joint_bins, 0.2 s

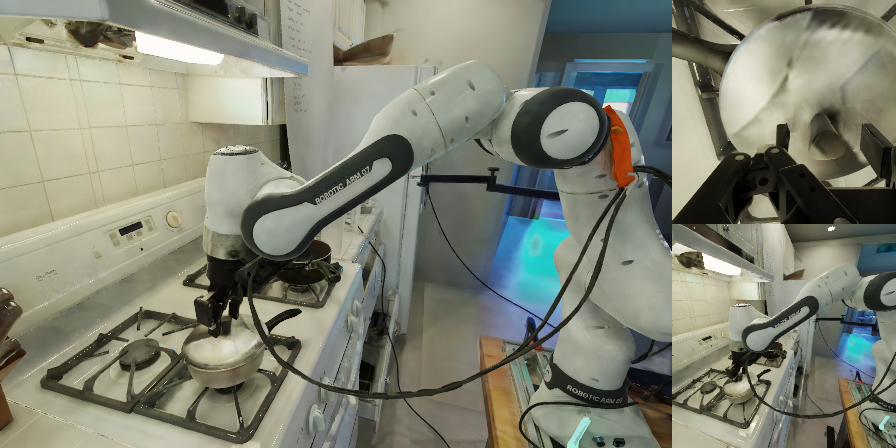R joints 16 26 0 -97 -5 131 22, 682 186 113, 16 -1 -99, 4 100 -1, 52. Camera 322 636 520, 28 -90 -33, -95 -31 4

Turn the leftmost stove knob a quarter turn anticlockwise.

128 128 128 129 128 127 128 161
